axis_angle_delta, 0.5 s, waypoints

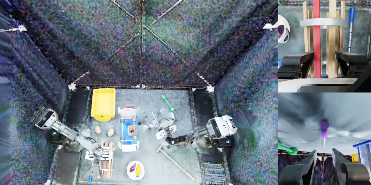R 92 -147 60, 69 33 -64, -44 90 -1, 27. L -151 224 168, -17 -2 -98, -1 100 -1, 43. Camera -225 -6 1236, 45 2 -89, 2 -100 -1

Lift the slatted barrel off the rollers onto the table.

right position: 0.0 0.0 0.0; rotation: -0.55 -0.26 0.79 0.1; gripper: 2.7
left position: -0.6 -0.1 -3.1; rotation: 0.66 -0.75 -0.01 0.7; gripper: 0.0
